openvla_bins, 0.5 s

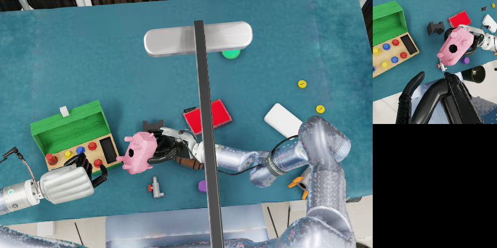R -109 76 1208, -81 20 -55, -56 -55 62, 59, tips -12 86 129, -24 135 147, -24 78 85, -39 80 71, -56 81 63. L -221 100 1111, 39 -4 92, 92 3 -39, 32, tips 32 91 123, 54 122 141, 40 78 77, 54 79 64, 69 81 54. Camera 1331, 0 -35 -94

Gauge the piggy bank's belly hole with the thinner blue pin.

113 125 146 140 143 135 35 128 128 128 128 128 128 128 128 128 128 128 128 128 128 128 93 128 152 108 111 114 79 128 128 128 128 128 128 128 128 128 128 128 128 128 128 128
